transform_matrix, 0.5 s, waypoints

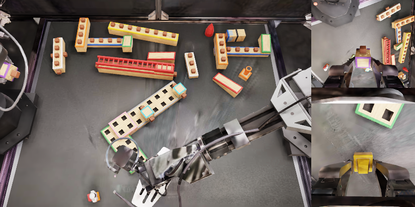R -178 -4 31, 1 0 -100, 87 -49 1, 31. L 12 314 298, 20 -19 -96, 92 -29 25, 31. Camera -254 2 729, 41 0 -91, 1 -100 0
right matrix: 0.487 0.873 0.015 -0.178 0.873 -0.487 0.002 -0.004 0.009 0.012 -1.000 0.031; gripper: 0.031
left matrix: 0.325 0.924 0.202 0.012 0.939 -0.288 -0.190 0.314 -0.118 0.251 -0.961 0.298; gripper: 0.031

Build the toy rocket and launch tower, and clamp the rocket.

right matrix: 0.491 0.871 0.021 -0.178 0.871 -0.491 0.001 -0.005 0.011 0.018 -1.000 0.028; gripper: 0.000
left matrix: -0.012 1.000 0.006 -0.011 0.949 0.014 -0.315 0.284 -0.315 0.002 -0.949 0.286; gripper: 0.000
